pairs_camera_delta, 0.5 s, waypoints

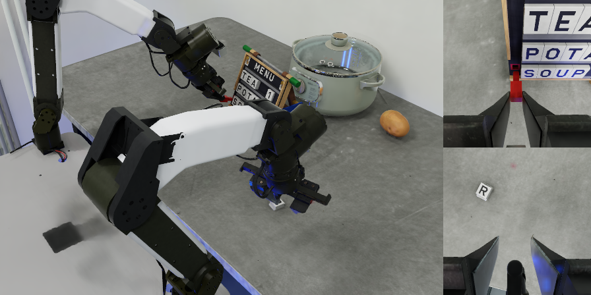R 122 107 902, 19 58 79, 82 35 -45, 37. L -5 -132 1237, 49 46 74, 53 52 -67, 13. Camera 736, 0 -79 -61

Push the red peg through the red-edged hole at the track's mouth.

R: position x=+0 y=+0 z=+1 rotation rx=+0.1 ry=-0.6 rz=-0.2 grip=+1 | L: position x=+3 y=-2 z=+3 rotation rx=+0.0 ry=+0.2 rz=+0.0 grip=-13
